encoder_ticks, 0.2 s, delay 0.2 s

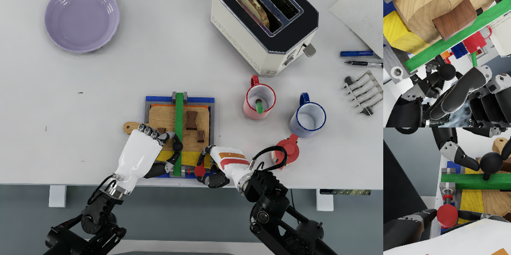R joints 17 -16 43 96 -93 13 -38, 335 -50 50, -11 78 -61, 99 7 -9, 25, tips -50 108 195, -57 155 213, -54 106 159, -75 108 152, -95 111 146. L joints -13 1 -38 -60 132 44 -4, 384 1 88, 18 -93 -31, 85 -1 53, 24, tips 34 114 188, 39 171 196, 42 129 142, 58 138 132, 77 145 123. Camera 166 -37 1260, 22 1 -97, 3 -100 0
2245,1866,2541,3138,986,2201,1614,25,-50,108,195,-57,155,213,-54,106,159,-75,108,152,-95,111,146,1901,2061,1621,1365,3549,2554,1998,24,34,114,188,39,171,196,42,129,142,58,138,132,77,145,123

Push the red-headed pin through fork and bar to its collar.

2249,1883,2535,3136,983,2201,1610,0,-50,108,195,-57,155,213,-54,106,159,-75,108,152,-95,111,146,1902,2061,1625,1371,3550,2550,1995,0,34,114,188,39,171,196,42,129,142,58,138,132,77,145,123
